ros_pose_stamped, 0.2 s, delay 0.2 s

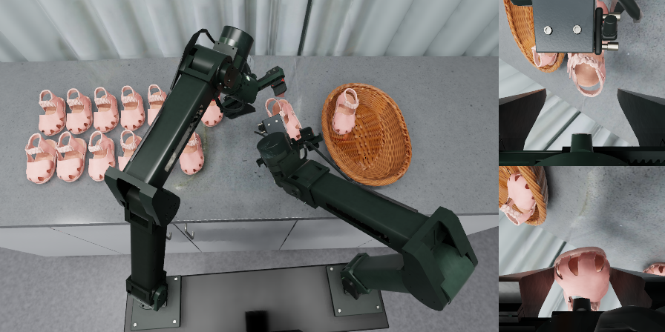R 362 -115 149, 83 -18 -53, -11 88 -46, 67. L 412 -56 237, 23 -56 -80, -4 81 -58, 82. Camera -23 17 823, 41 -3 -91, -7 -100 0
right_pose: {position: {x: 0.3618, y: -0.1148, z: 0.1492}, orientation: {x: -0.158, y: 0.862, z: -0.185, w: 0.446}}
right_gripper: {position: 0.0667}
left_pose: {position: {x: 0.4119, y: -0.0558, z: 0.2374}, orientation: {x: -0.054, y: 0.946, z: -0.302, w: 0.104}}
left_gripper: {position: 0.0825}

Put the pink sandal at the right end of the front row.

right_pose: {position: {x: 0.3658, y: -0.1160, z: 0.1592}, orientation: {x: -0.142, y: 0.856, z: -0.186, w: 0.462}}
right_gripper: {position: 0.0607}
left_pose: {position: {x: 0.4110, y: -0.0571, z: 0.2362}, orientation: {x: -0.053, y: 0.946, z: -0.302, w: 0.102}}
left_gripper: {position: 0.0834}
